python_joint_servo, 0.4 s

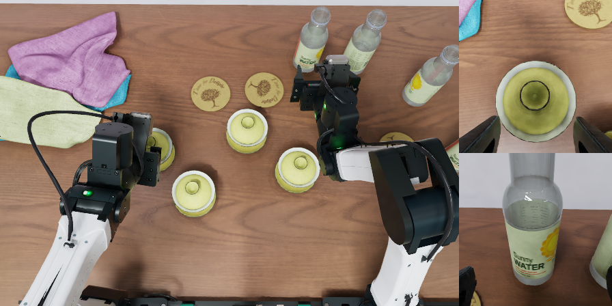R joints 14 117 47 55 11 3, 506 -168 108, 97 2 -24, 3 -100 1, 91. L joints -9 66 37 -19 1 1, 312 202 126, 65 -11 -76, -17 -99 0, 53. Camera 23 45 913, 34 -2 -94, 0 -100 2
right.servo_j([0.239, 2.038, 0.824, 0.959, 0.193, 0.054])
right.gripper.move(0.091)
left.servo_j([-0.153, 1.158, 0.640, -0.336, 0.024, 0.012])
left.gripper.move(0.053)

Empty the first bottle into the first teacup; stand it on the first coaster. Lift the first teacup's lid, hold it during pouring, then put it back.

right.servo_j([0.247, 2.057, 0.860, 0.969, 0.212, 0.052])
left.servo_j([-0.158, 1.166, 0.669, -0.336, 0.017, 0.002])
left.gripper.move(0.052)
